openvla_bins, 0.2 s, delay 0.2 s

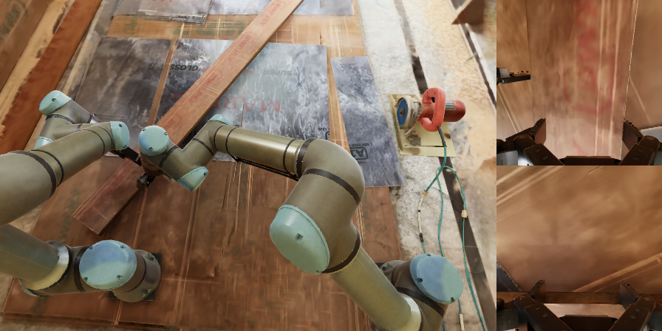R -319 36 1045, -27 33 90, -52 74 -43, 88. L -395 -18 1056, 43 49 76, -78 -21 58, 88. Camera 992, -1 -47 -88

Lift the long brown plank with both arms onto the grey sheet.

126 127 129 128 128 128 255 127 128 129 128 128 129 255
